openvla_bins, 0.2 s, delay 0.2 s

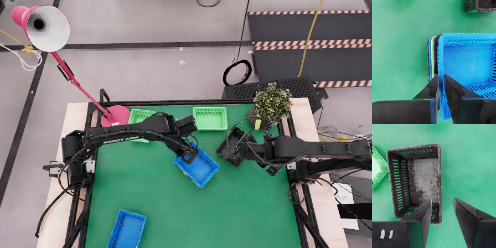R 266 122 874, -9 12 99, 74 67 -2, 28. L -15 109 877, 30 43 85, 70 52 -50, 6. Camera 967, -1 -38 -92

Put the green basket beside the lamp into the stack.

128 128 128 128 128 128 92 127 126 126 128 128 128 91
